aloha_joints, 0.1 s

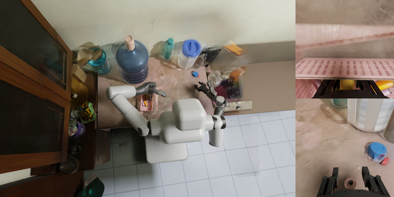R joints -24 17 25 -111 5 20 49, 399 -288 92, 80 44 -41, 49 -87 1, 42. L joints -98 39 129 -113 -43 49 -30, 326 152 32, 5 0 -100, -99 15 -5, 23. Camera -104 215 1419, 29 -3 -96, -8 -100 0
[-1.717, 0.682, 2.244, -1.978, -0.746, 0.857, -0.520, 0.32, -0.418, 0.291, 0.444, -1.936, 0.096, 0.347, 0.861, 0.57]

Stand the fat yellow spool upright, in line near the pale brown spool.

[-1.719, 0.684, 2.243, -1.982, -0.747, 0.859, -0.519, 0.19, -0.420, 0.295, 0.450, -1.948, 0.100, 0.359, 0.866, 0.58]
